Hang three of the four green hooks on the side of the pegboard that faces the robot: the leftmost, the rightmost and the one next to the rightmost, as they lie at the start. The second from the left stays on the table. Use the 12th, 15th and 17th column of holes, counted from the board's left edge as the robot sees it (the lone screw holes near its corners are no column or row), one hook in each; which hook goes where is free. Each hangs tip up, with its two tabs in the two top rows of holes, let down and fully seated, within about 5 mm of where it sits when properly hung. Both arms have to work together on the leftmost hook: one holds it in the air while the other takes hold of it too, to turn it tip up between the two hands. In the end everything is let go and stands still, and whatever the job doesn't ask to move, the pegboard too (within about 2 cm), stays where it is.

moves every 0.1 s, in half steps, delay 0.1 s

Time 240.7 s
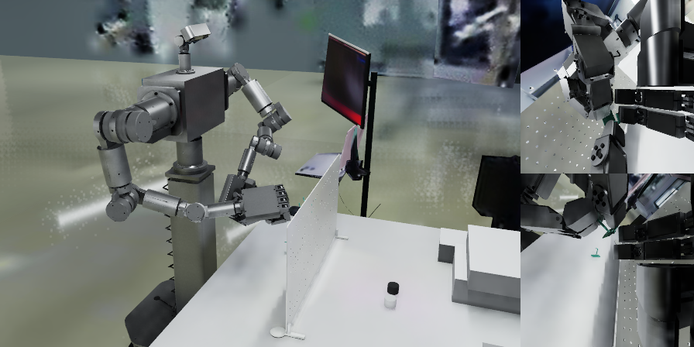C521 R516698685515581557420476555013e394666645 L506701688579497438440516422013e513648797

R500494503484500504500 L500498503484500504500
R500494503484500504500 L501498501483500502500
R500492503483500502500 L501498501484500504500
R500492503483500502500 L501496501483500505500
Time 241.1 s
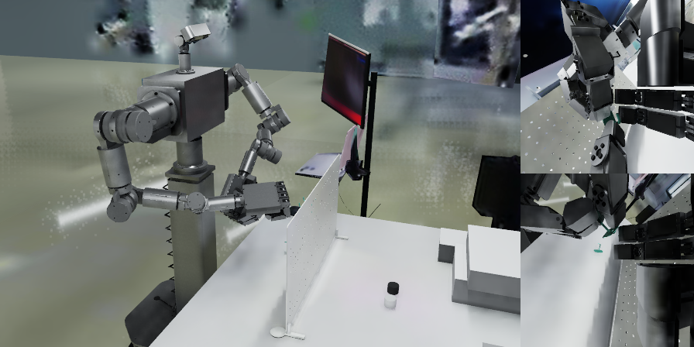C521 R516697686513587548420480557013e393667644 L506700688578492439439507421013e512651802

R500494503481500504500 L501496504483500505500
R500492503481500504500 L501498504483500505500
R500494503490500501500 L503500503490498504500
L501502504
